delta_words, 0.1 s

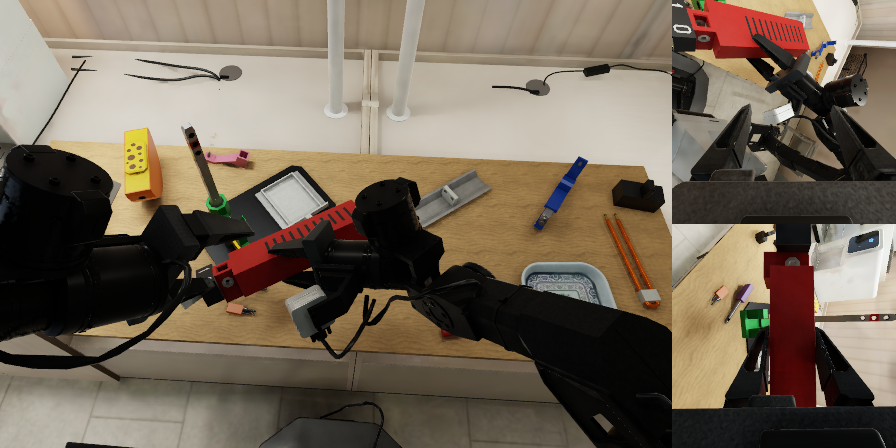R -71 533 270, -86 44 26, -29 -84 46, 37. L -110 384 200, 54 69 48, 61 -72 35, 75. Camera 774, 0 85 53, 100 0 0

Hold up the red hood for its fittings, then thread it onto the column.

R close 10 L right 7 down 20 away 3 tipnear 2 ccw 8 tipright 2 open 1
